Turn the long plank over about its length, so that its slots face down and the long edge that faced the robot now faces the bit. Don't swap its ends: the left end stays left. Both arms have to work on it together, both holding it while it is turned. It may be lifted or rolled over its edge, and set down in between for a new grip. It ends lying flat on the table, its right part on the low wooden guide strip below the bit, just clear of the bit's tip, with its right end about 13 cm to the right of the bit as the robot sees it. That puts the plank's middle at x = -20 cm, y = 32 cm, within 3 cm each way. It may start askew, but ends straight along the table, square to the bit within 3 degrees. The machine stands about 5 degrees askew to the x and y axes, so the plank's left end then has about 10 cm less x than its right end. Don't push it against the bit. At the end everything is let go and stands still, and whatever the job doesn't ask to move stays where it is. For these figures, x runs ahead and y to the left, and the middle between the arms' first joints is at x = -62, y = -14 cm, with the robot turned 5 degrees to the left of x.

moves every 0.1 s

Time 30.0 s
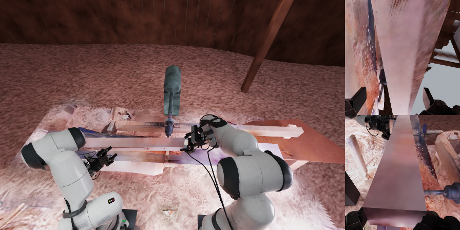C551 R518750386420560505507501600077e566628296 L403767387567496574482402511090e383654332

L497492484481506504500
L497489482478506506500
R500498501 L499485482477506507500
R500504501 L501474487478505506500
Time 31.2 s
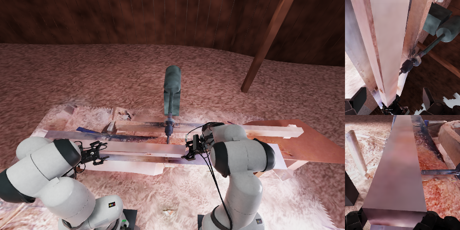C551 R520775384416555504507503600077e566638315 L399752380575540553491427568090e401628298

R501535504503499506490 L500471501495503503500
R500523505503499505490 L501476501496502503500
R499515505503500505490 L500481502497502503500
R498507503503500504490 L500484503499502503500
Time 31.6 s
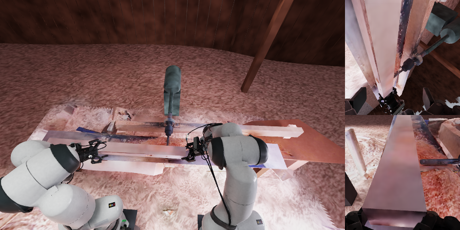C551 R521782386415552504506502600077e566644323 L398748379575544550492431572090e403626293

R498505501502500503490 L501487503501502503500
R498505499502501502490 L501488503501502503500
R498504498 L501489503501502503500
R498504497 L501489503502502503500
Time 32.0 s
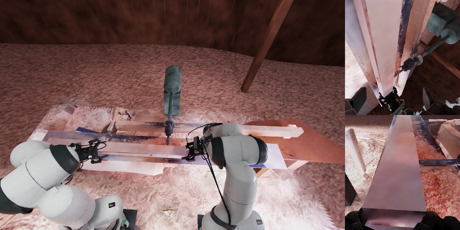C551 R521782386414552504506502600077e566645324 L398747379575544550492432573090e403626292

R498504497 L501489504502502503500
R498504497 L501489504502502503500
R498504497 L501489504502502503500
R498504497 L501489504502502503500
R498504497 L501489504502502503500
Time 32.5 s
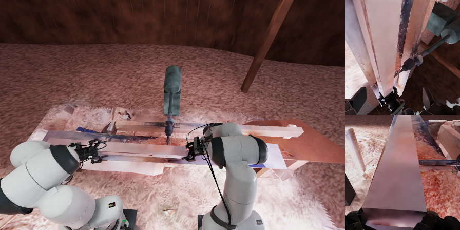C551 R521782387414551505506500600077e566645324 L399747380575544549492432573090e404626292

R498504497 L500489503502502503500
R498504497 L499491502
R498504497 L498494501
R498504497 L498497500
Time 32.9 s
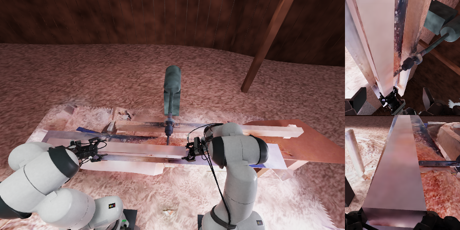C551 R521782387413550505506500600077e567645324 L399745380575545549495430572090e404625289

R498504497
R498504497
R498504497
R498504497
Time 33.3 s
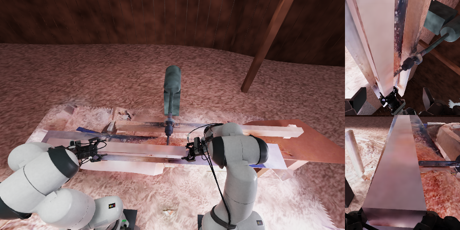C551 R521782387413549506506500600077e567645324 L399744380575545549495430572090e404625289

R498504497
R499504497
R499504497
R499504497
R500508494 L500499500499500500500
R501513492 L500497500498500500500
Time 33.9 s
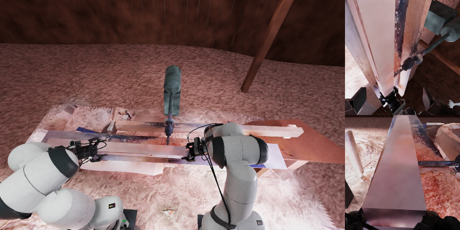C551 R521782387413549507507500600077e567645324 L399745380575545549495431572090e405625289

R501514491499499499514 L499495501497500500500
R501514491499499499514 L499492501
R505511490499498499514 L498491501497501501500
R509507490499498498509 L498491501497501501500
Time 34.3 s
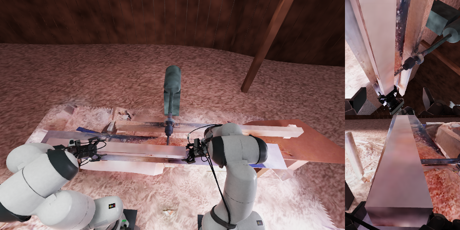C551 R520784385413548507509502600090e567646325 L398743380575547547495433574090e405625287

R521487496501497496500 L499491501497501501500
R531470497501497494500 L499492502497500500500
R539449497501497491500 L500493502
R544430497500497489500 L500495501498501500500
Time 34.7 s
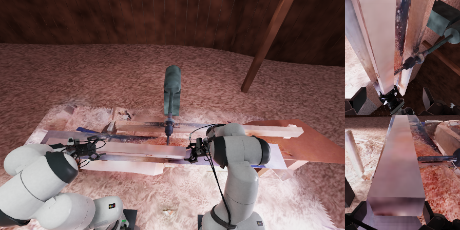C551 R526781386414551507509502600090e569643322 L398741380575548546495435576090e406625285

R539423496500497488500 L501497501
R533425494500497488500 L501498501
R522446490500497491500 L501499502
R515469488500497493500 L501499502
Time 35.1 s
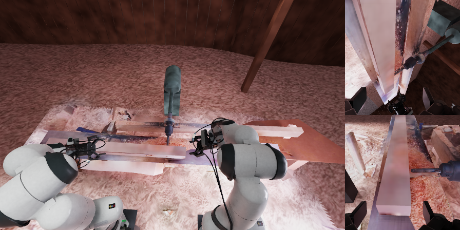C551 R533761388417556507509500600090e570633308 L398740380575549545496436577090e406625285

R511488488500497494500 L501500502
R511499489499497494500 L501500501
R511501492499497494500 L502500501
R511499494499497494500 L502500501
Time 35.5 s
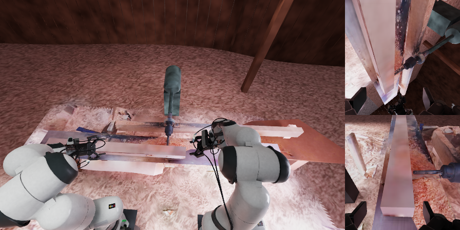C551 R533760386417556507509501600090e570632305 L398740380575549545496436577090e406625285

R511498496500497494500 L502500501
R511498496500497494500
R511498496500497494500
R511498496500497494500
R511497496500497494500
R509496496500497495500
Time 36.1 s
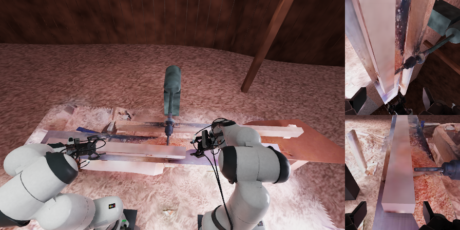C551 R535761385419558506508501600090e570632305 L398740380575549544496436577090e406625285

R506494498500498497500
R504494498500498497500
R503495498
R503495498
R503495498
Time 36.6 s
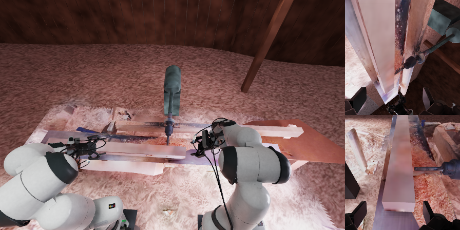C551 R535761385419558506507501600090e570632304 L398740380575549544497436577090e406625285

R503495498
R502495499
R501496500
hold
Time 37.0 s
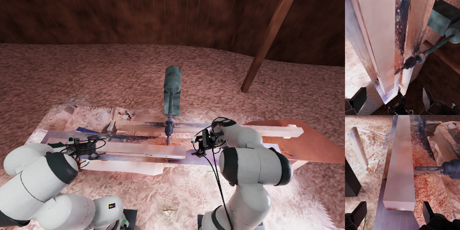C551 R536759385420560505506500600090e570631303 L398740380575549545496436577090e406625285

hold
R500503499
R500503498
R500503498
R500503498
R500503498
R500503498
R500503499
R500503499
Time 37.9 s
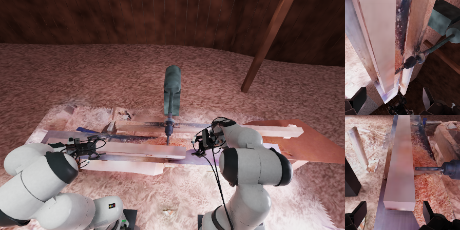C551 R536759385420560505506500600090e570631302 L398740380575549544496436577090e406625285

R500502500
hold
hold
hold
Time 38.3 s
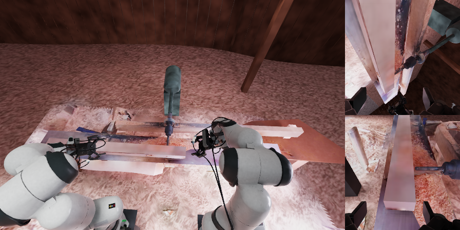C551 R536759385420560505506500600090e570631302 L398740380575549544496436577090e406625285

hold
hold
hold
hold
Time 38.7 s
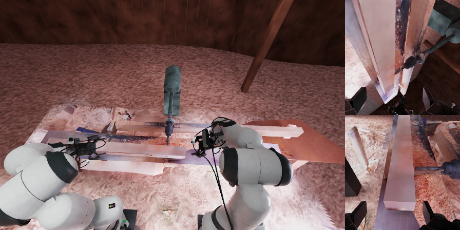C551 R536759385420560505506500600090e570631302 L398740380575549544496436577090e406625285

hold
hold
hold
hold
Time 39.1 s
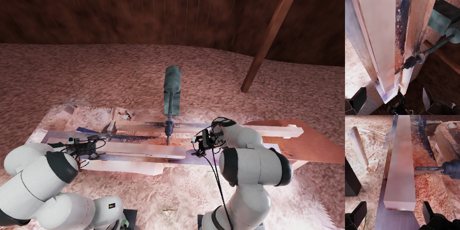C551 R536759385420560505506500600090e570631302 L398740380575549544496436577090e406625285

done
